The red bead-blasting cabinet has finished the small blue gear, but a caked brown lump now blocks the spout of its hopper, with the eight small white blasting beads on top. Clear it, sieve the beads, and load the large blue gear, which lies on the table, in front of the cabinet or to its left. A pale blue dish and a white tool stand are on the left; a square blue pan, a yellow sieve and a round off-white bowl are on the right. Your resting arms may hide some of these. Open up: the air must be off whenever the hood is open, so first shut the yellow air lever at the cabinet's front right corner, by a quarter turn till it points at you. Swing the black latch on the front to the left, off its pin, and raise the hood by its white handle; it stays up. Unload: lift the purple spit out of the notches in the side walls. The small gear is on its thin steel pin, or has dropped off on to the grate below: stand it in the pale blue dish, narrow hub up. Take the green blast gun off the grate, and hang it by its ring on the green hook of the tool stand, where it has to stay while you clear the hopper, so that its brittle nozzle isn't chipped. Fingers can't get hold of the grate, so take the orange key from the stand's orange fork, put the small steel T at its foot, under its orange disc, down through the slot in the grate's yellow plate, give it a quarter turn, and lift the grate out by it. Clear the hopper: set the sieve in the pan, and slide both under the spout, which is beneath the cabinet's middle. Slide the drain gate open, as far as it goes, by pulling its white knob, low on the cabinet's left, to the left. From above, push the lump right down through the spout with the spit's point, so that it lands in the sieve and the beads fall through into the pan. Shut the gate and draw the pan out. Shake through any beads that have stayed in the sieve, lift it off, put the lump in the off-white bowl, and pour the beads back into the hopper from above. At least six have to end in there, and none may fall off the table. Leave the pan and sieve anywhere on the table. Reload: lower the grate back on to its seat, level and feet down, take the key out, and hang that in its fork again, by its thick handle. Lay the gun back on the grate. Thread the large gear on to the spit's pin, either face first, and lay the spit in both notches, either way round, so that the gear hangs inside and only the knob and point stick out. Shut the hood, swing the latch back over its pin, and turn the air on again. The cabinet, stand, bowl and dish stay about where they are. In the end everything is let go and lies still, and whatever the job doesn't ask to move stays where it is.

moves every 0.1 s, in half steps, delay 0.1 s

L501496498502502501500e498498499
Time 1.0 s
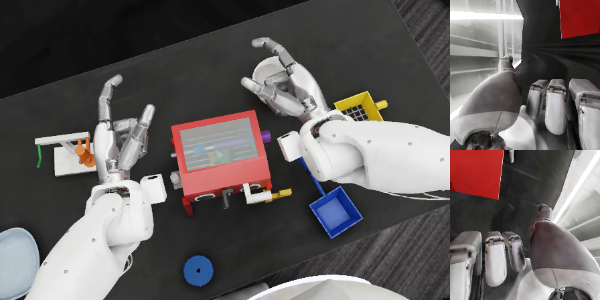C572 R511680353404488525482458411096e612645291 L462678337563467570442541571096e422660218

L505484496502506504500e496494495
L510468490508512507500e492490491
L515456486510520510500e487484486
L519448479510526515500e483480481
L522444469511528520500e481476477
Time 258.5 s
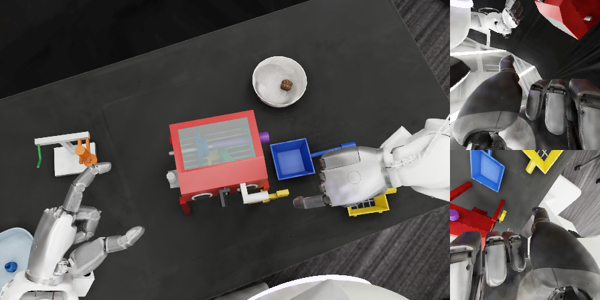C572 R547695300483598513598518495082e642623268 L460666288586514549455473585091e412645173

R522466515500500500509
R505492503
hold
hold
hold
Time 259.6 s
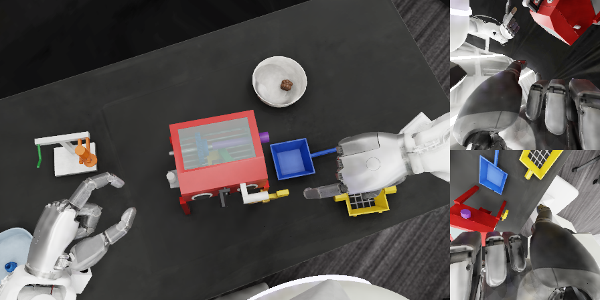C572 R550690302483598513598518495090e644623264 L460671291585523547459475587013e412646175

L499516509494502506494
L499516509493502508500
L497522512491502511505
L498524515492502509500
L499524513492502509500
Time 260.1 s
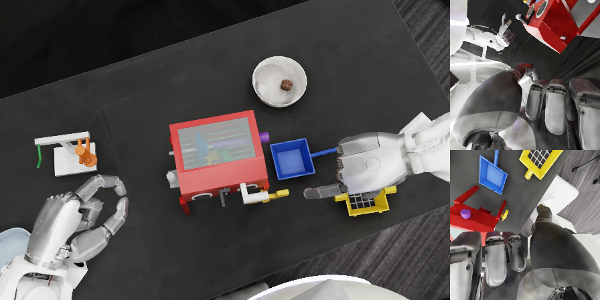C572 R550690302483598513598518495090e644623264 L459677294584534543462477590002e412647178

L499524513491502511500
L498516511493500508500
L499516509494500506500
L498524511492502509500
L499524513491502511500
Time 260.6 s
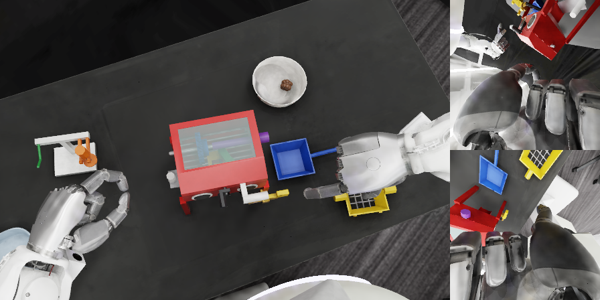C572 R550690302483598513598518495090e644623264 L459683297581544540465481592002e412648181

L498522515491502511500
L497524512492502509500
L499516509494502506500
L499516509493502508500
L497522512492502509500
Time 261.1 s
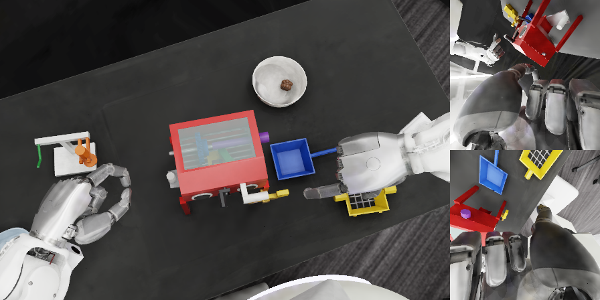C572 R550690302483598513598518495090e644623264 L458688300577553535468484594002e412649185

L499524513492502509500
L499524513491502511500
L499524513491502511500
L498516511496500507500
L498516511496500507500
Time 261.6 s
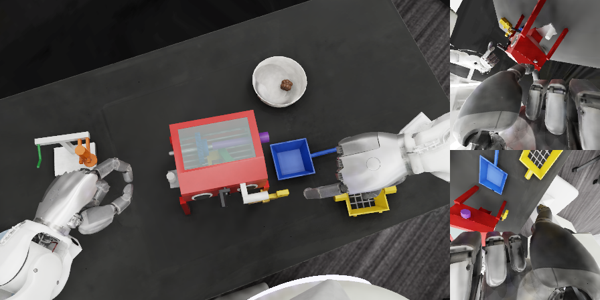C572 R550690302483598513598518495090e644623264 L457694303573562530471488595002e412650189

L497524512492502509500
L499524513491502511500
L499522513491502511500
L499524513491502511500
L499518509493502508500
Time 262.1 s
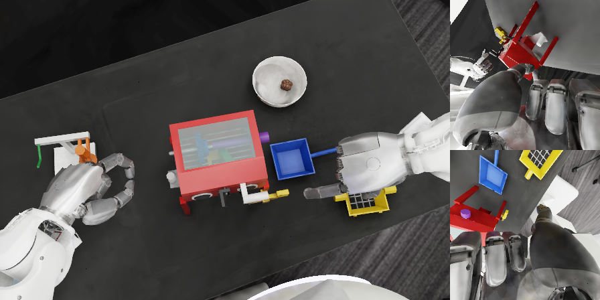C572 R550690302483598513598518495090e644623264 L457700307566571524473493596002e413651194

L502516508494502506500
L503522511494502506500
L503526511493502508500
L504526509495502509500
L504524509495500509500
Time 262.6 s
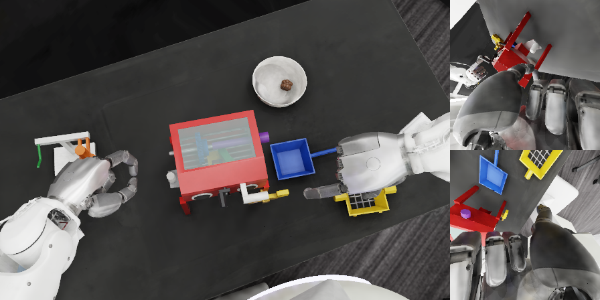C572 R550690302483598513598518495090e644623264 L457706309562577519476496597002e414652199

L504520509494500506500
L508518507
L510518503
L508516502
L508514502
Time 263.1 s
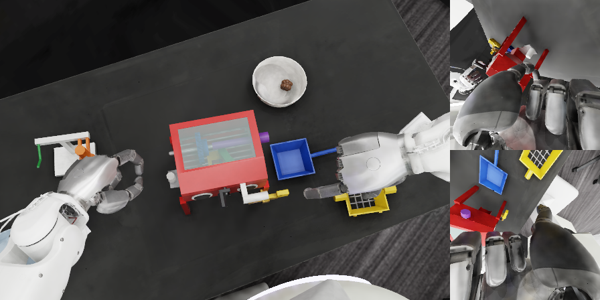C572 R550690302483598513598518495090e644623264 L459711311560578517476498597002e415654202

L508514502
L508512502
L506512501
L506510501
L506510501
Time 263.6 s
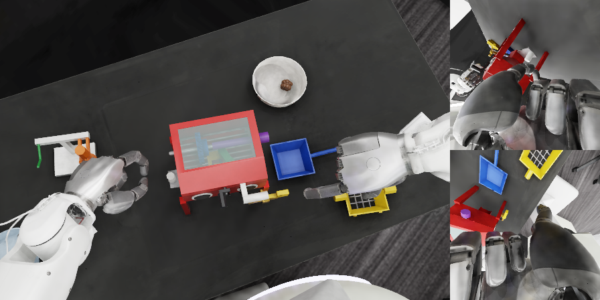C572 R550690302483598513598518495090e644623264 L461714311560578517476498597002e415655203

L503508502
L503508502
L504508500
L504506500
L503506502
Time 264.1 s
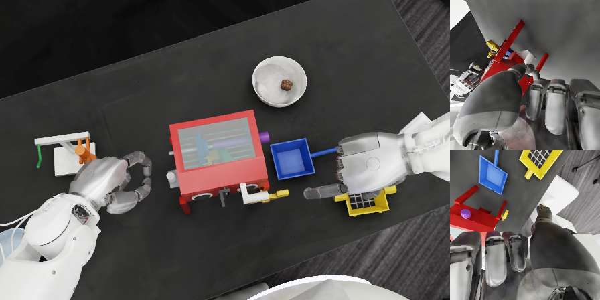C572 R550690302483598513598518495091e644623264 L462716311560578517476498597002e416656204

L503508502
L504508500
L504506500
L502506501
L502508501
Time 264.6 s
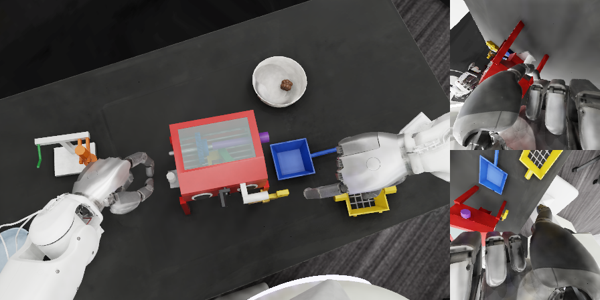C572 R550690302483598513598518495091e644623264 L463718311560579517476498597002e416657205

L504508500
L504506500
hold
hold
hold
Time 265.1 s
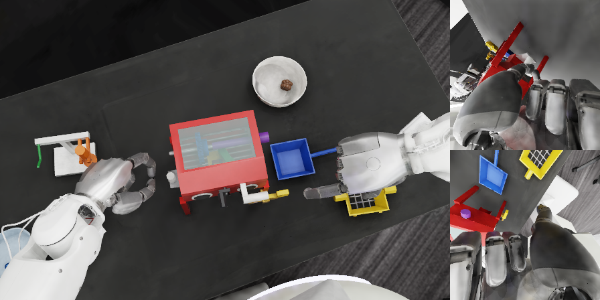C572 R550690302483598513598518495091e644623264 L463719312560579517476498597002e417658206

hold
L506504501
L511508502
L511508502
L510508503
L506506501
L506504501
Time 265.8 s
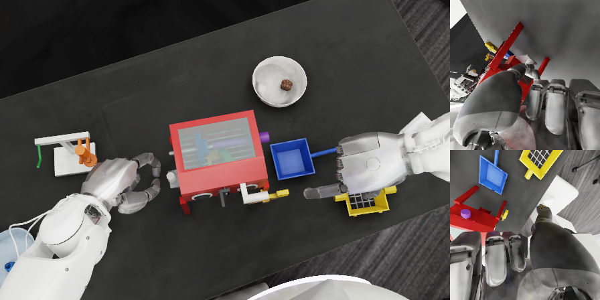C572 R550690302483598513598518495091e644623264 L466721312560579517476498597002e417658207

L508504502
L509504501
L506504501
L506504501
L504504500
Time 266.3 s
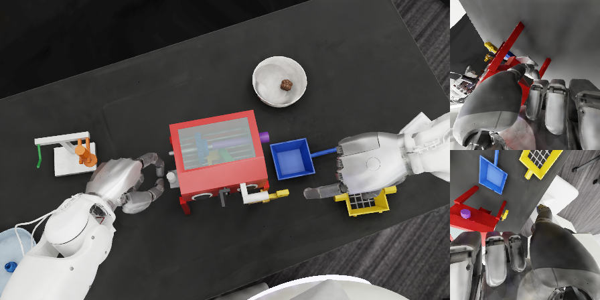C572 R550690302483598513598518495091e644623264 L467722312560579517476498597002e418659207

L504504500
L506502501
L506502501
L509502501
L506500501
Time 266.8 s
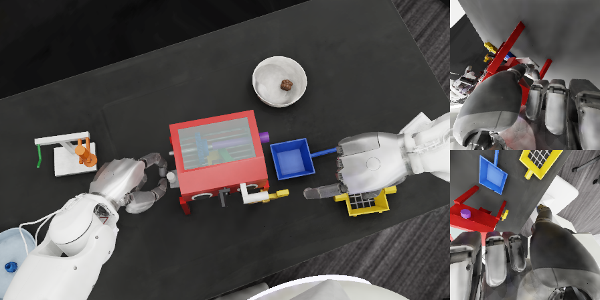C572 R550690302483598513598518495091e644623264 L469722313560579517476498597002e418660208

L504500500
L506500501
L508500502
L506500501
L504498500
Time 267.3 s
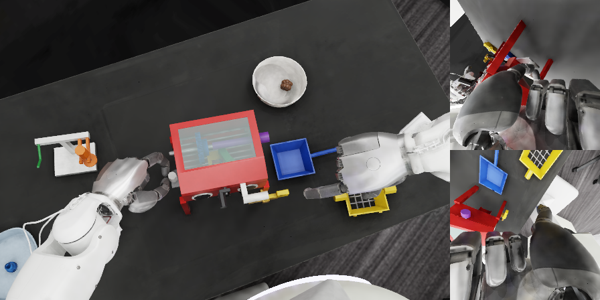C572 R550690302483598513598518495091e644623264 L470723313559579517475498597002e418660208

hold
hold
hold
hold
hold
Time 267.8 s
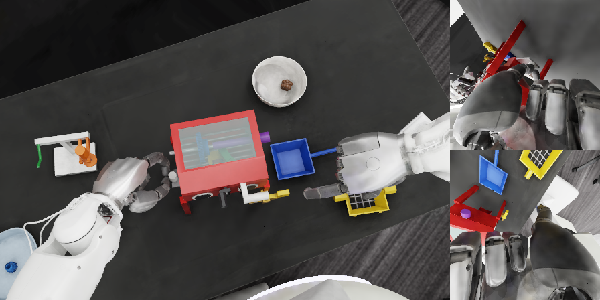C572 R550690302483598513598518495091e644623264 L470722313559579517475498597002e418660208

hold
hold
hold
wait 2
L472478493500500500540
L442454488500500500540
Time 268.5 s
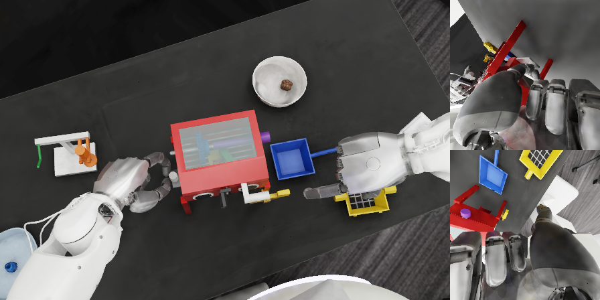C572 R550690302483598513598518495091e644623264 L469720312560578516477498597022e417658207

L440438491499498502540
L456426493499498502540
L459424495500498500538
L459424495502498501521
L474458497501498503507
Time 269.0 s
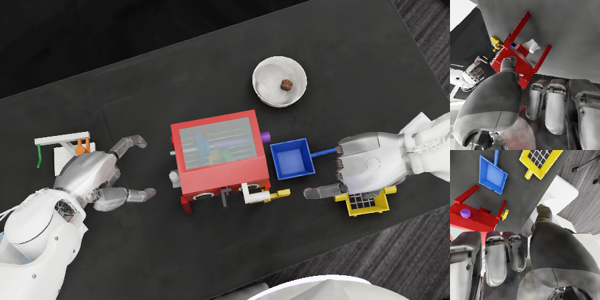C572 R550690302483598513598518495091e644623264 L457701310560578516476498597088e413651201

L489492498
L496502500
L495502501
L495502501
L495502501
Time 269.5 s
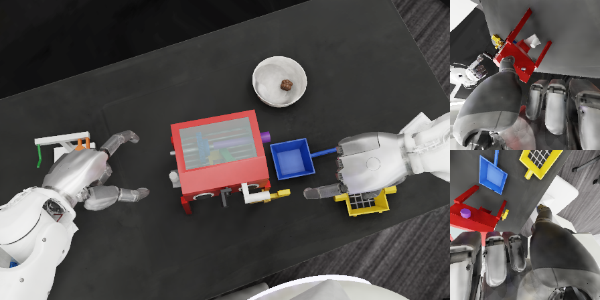C572 R550690302483598513598518495091e644623264 L456699310559579516476498597088e413650199

hold
hold
hold
hold
hold
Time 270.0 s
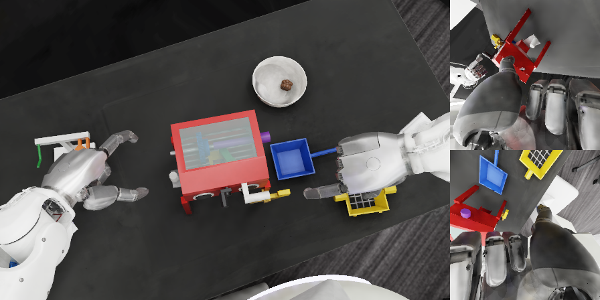C572 R550690302483598513598518495091e644623264 L456699310559579517476498597088e413650199

hold
hold
hold
hold
hold
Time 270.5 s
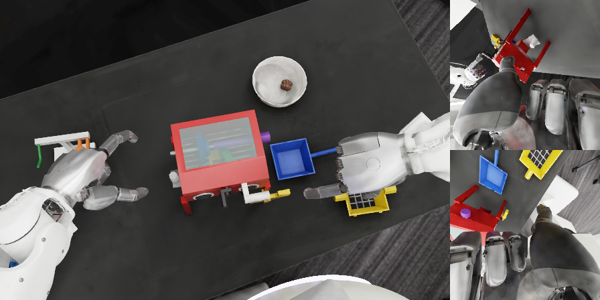C572 R550690302483598513598518495091e644623264 L456699310559579517475498597088e413650199

hold
hold
hold
hold
hold
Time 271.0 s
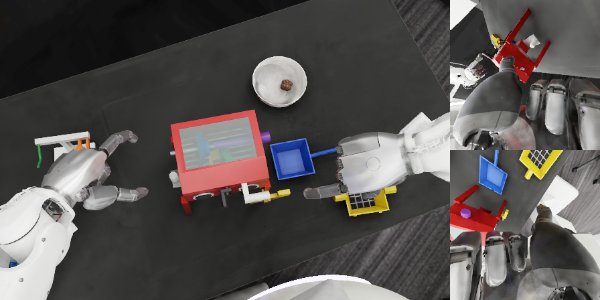C572 R550690302483598513598518495091e644623264 L456699310559579517475498597088e413650199

done
